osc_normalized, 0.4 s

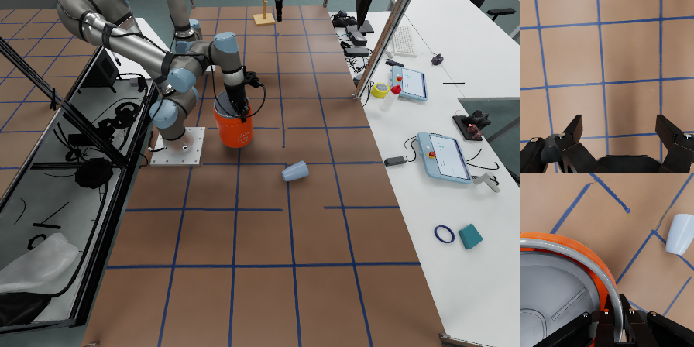R 346 -395 218, 13 -19 -97, 58 -78 23, 10. L 532 207 347, 13 -1 -99, -6 -100 1, 89. Camera 418 -1071 911, 0 50 -87, 100 -1 0

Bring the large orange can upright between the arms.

[0.063, 0.593, -0.044, -0.010, 0.004, -0.571, 0.99, 0.000, 0.000, 0.000, 0.000, 0.000, 0.000, -1.00]
